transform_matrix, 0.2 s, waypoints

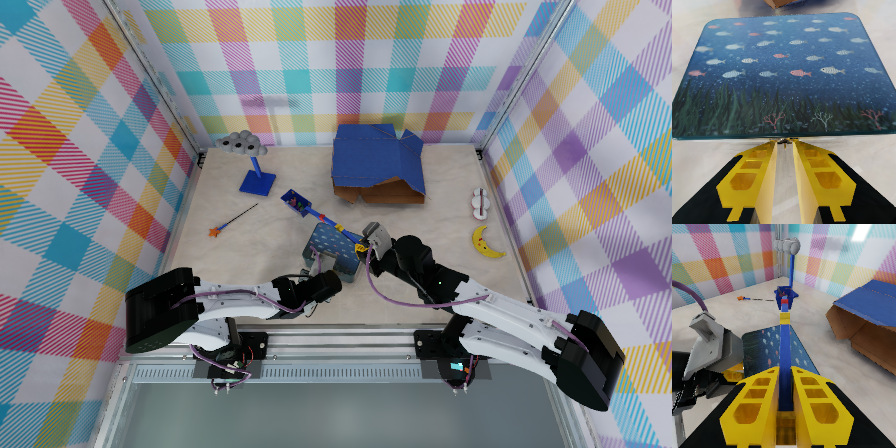R 226 -58 166, 62 68 -39, 74 -67 3, 11. L 191 44 45, 66 -27 -70, -40 -92 -2, 16. Camera -109 0 850, 51 1 -86, 0 -100 -2
right matrix: 0.242 0.742 0.625 0.226 0.304 -0.669 0.678 -0.058 0.921 0.026 -0.388 0.166; gripper: 0.011
left matrix: 0.637 -0.396 0.662 0.191 -0.289 -0.918 -0.272 0.044 0.715 -0.018 -0.699 0.045; gripper: 0.016

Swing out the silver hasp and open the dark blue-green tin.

right matrix: 0.244 0.742 0.624 0.226 0.303 -0.670 0.678 -0.058 0.921 0.023 -0.388 0.165; gripper: 0.000
left matrix: 0.639 -0.395 0.660 0.201 -0.292 -0.918 -0.268 0.108 0.712 -0.021 -0.702 0.044; gripper: 0.011
